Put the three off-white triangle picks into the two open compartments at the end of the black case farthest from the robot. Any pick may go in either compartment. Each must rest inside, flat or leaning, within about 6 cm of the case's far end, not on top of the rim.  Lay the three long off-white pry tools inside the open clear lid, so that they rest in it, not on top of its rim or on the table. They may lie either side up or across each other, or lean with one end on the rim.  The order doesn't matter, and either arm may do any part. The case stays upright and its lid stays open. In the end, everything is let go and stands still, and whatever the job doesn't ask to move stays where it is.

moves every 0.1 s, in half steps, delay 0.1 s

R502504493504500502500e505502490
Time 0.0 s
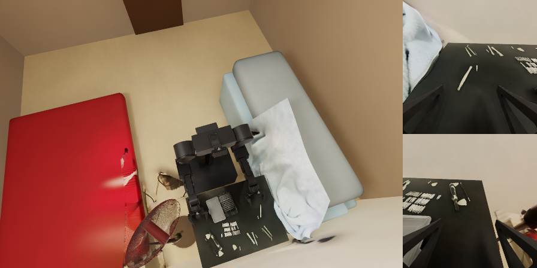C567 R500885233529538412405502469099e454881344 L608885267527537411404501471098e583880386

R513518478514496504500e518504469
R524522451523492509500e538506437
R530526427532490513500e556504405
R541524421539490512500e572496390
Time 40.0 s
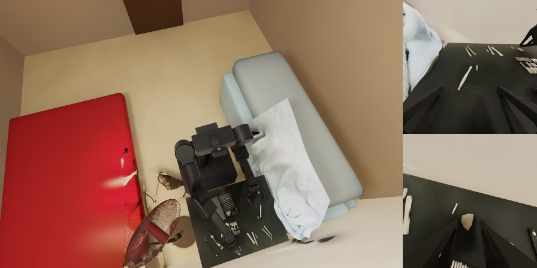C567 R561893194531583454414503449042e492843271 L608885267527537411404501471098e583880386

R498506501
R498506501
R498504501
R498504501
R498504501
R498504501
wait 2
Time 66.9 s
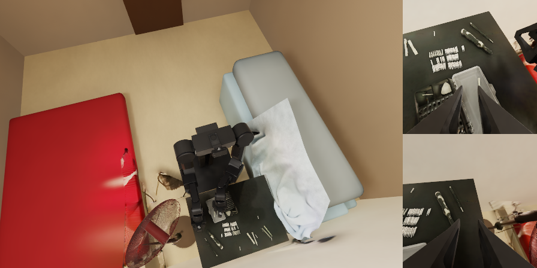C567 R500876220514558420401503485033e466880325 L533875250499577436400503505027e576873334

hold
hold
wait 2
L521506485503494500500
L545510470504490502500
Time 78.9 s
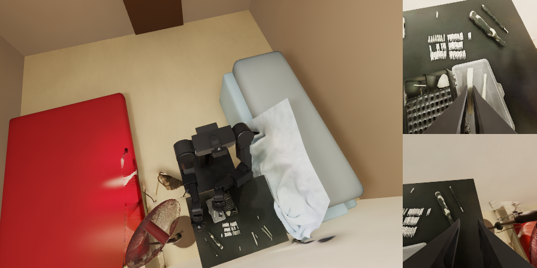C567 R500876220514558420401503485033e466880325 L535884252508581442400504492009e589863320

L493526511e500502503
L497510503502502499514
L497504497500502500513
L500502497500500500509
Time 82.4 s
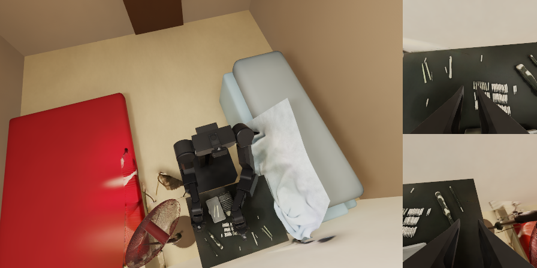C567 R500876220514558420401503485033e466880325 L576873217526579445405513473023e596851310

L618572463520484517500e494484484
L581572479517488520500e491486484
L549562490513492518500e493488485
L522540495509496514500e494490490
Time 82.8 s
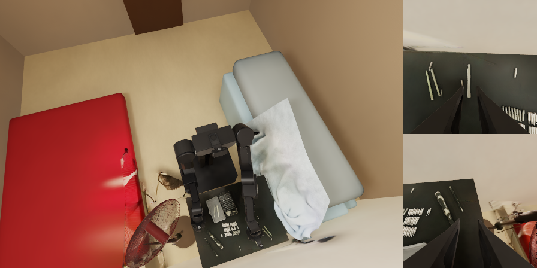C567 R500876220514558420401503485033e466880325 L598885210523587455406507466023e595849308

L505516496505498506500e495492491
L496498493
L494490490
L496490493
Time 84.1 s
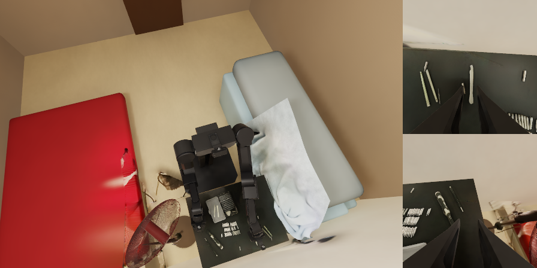C567 R500876220514558420401503485033e466880325 L599888209520588458406504465023e594848307

L500520503
L497520503
L497522503
L495516504
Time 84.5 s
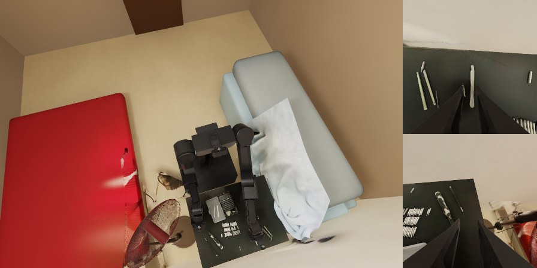C567 R500876220514558420401503485033e466880325 L600892209521588458407505465023e594848306

L498510504
L497506503
L497506503
L497506503
L497504503
L500504503e508498501
hold
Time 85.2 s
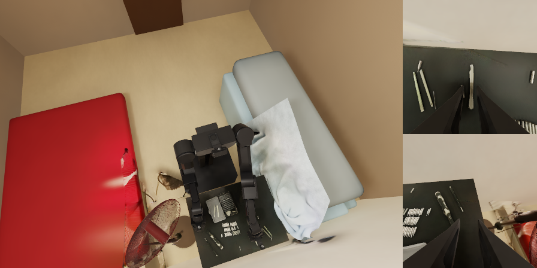C567 R500876220514558420401503485033e466880325 L599893209519589458406503465023e594848306

L508500501
L508500501
L507500502
L506500500
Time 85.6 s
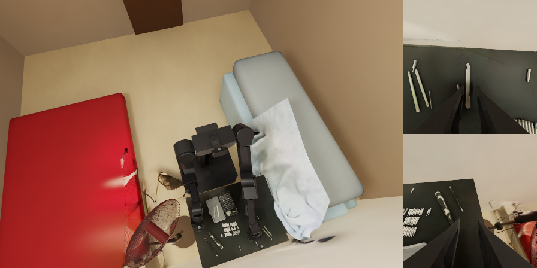C567 R500876220514558420401503485033e466880325 L598893209518589458406503466023e594848306

L507500502
hold
hold
hold
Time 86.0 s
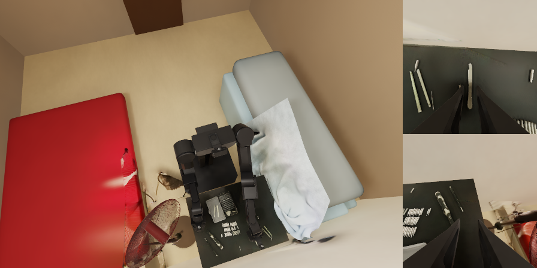C567 R500876220514558420401503485033e466880325 L599893209519589458406504465023e594848306

hold
L502502499
L503506497
L503512497
L503514500
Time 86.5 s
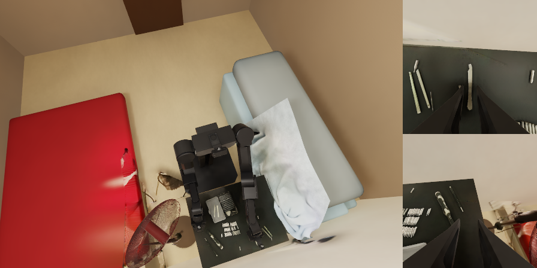C567 R500876220514558420401503485033e466880325 L599894209519589458406504465023e594848306

L500514500
L499512498
L496514498
L494514500
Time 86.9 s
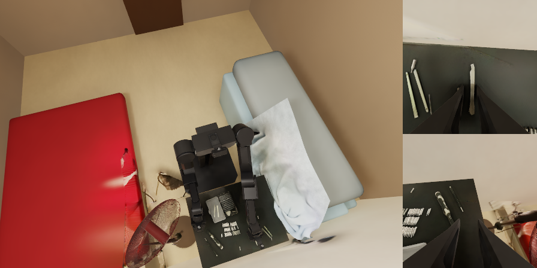C567 R500876220514558420401503485033e466880325 L600896209520588458407504465023e594847306

L494514502503500503495
L494514505503500503495
L494514505503500503495
L495512504501500502495
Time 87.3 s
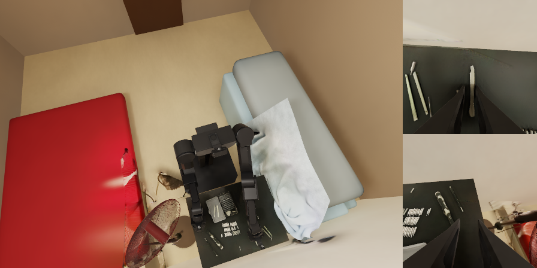C567 R500876220514558420401503485033e466880325 L600896208520588457406504465019e594847306

L495510504501500502495
L494510505503500500495
L497510505503500500495
L498510504501500502495
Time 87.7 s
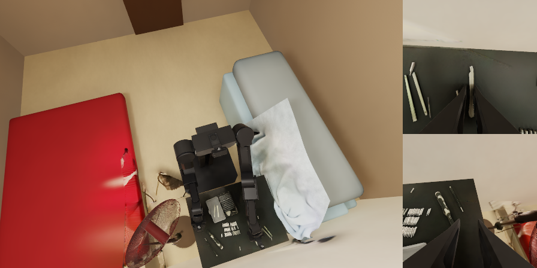C567 R500876220514558420401503485033e466880325 L600896208519588457406504466013e594847306

L500510506503498500495
L500510506503498500495
L500510506503500500495
L501510504503500500495
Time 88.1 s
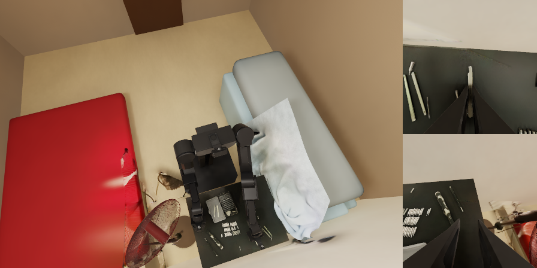C567 R500876220514558420401503485033e466880325 L600896208519588457406503465008e594847305

L501510504503500500495
L500510506503500500507
L500510506
L500500506
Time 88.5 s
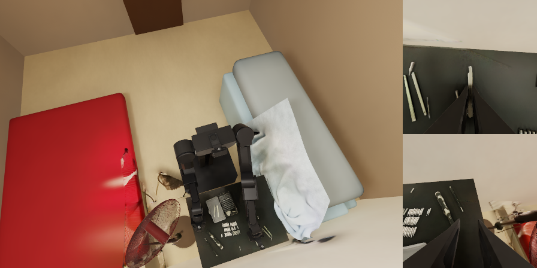C567 R500876220514558420401503485033e466880325 L600896208519588457406503465008e594847305

L500490506
L497468503
L496450498e519496504
L500432494493502498500e524492503
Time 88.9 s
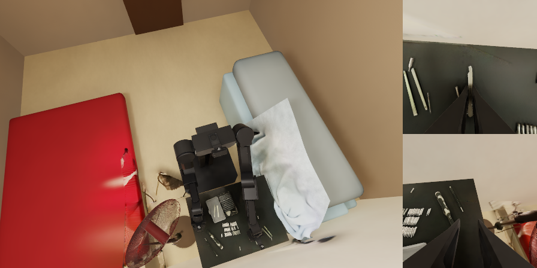C567 R500876220514558420401503485033e466880325 L599896210518591462407503464008e594846305

L504412486490504495500
L500426482489504496500
L495450481489504496500
L498464486492502496500
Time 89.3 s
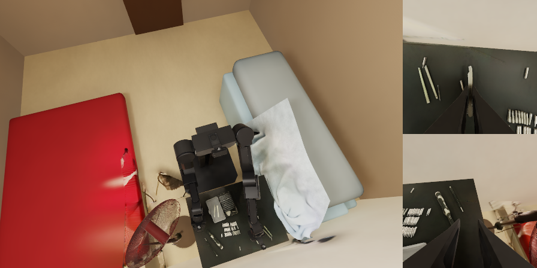C567 R500876220514558420401503485033e466880325 L599889211518591462407503464008e597846306

L498468486492502496500
L498468486492504496500
L498468486492504496500
L501474489493502498500
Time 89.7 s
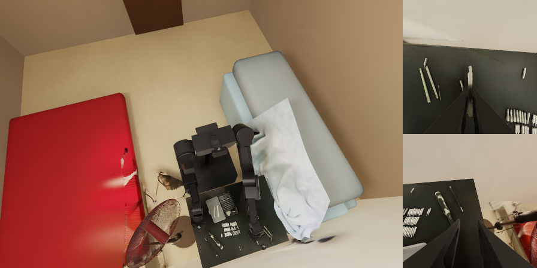C567 R500876220514558420401503485033e466880325 L599888210518590461407503464008e597846306

L504482492
L503488495
L502492496
hold
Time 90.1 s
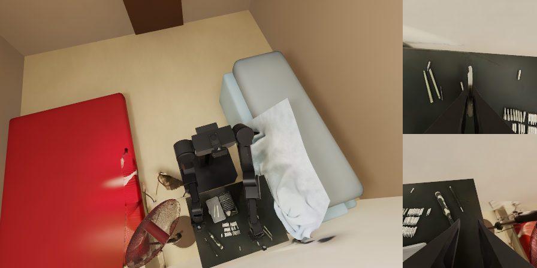C567 R500876220514558420401503485033e466880325 L599885209518589459407503465008e598846306

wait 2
L478500514500502500500
L456498529499506498500
L431504540496510501500
L425518550498510501500
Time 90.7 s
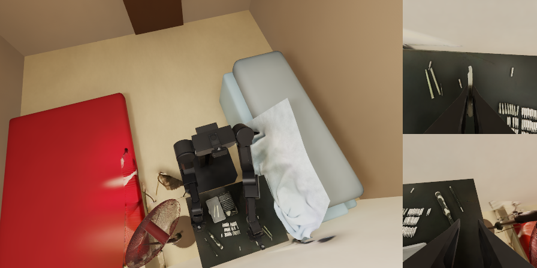C567 R500876220514558420401503485033e466880325 L595882211519588456406504467008e597848308

L426512549498510501500
L448502528497508503500
L448500528497508503500
L440504537498508501500e497520521
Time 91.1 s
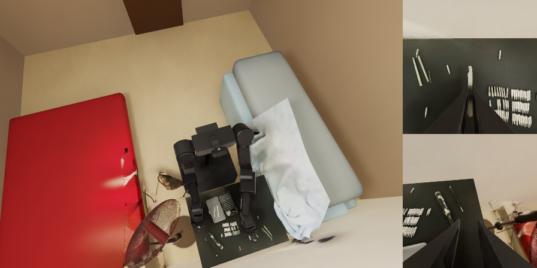C567 R500876220514558420401503485033e466880325 L585883218517587454404504471008e595855314

L422510547498510501500e492528528
L449512535500508500500
L455508533498506501500
L443506538498508501500
